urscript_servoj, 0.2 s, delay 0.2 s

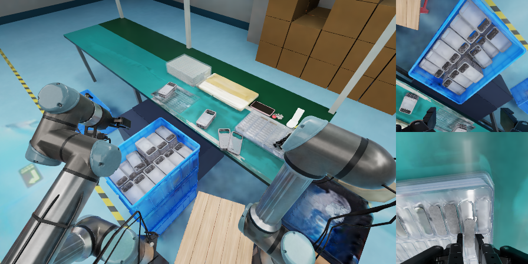R joints 51 -72 120 -143 -60 -79, 570 -421 59, 38 34 -86, -67 74 0, 20. L joints 71 -127 112 -103 -82 -15, 373 361 416, 49 -1 -87, 2 100 0, 88. Camera -118 20 960, 65 3 -76, 3 -100 -1
servoj([0.8885, -1.2586, 2.0919, -2.4991, -1.0425, -1.3810]) # right
rq_move(195) # right
servoj([1.2431, -2.2170, 1.9602, -1.8061, -1.4256, -0.2682]) # left
rq_move(0) # left

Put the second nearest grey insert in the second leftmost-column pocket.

servoj([0.8893, -1.2574, 2.0924, -2.5012, -1.0441, -1.3823]) # right
rq_move(254) # right
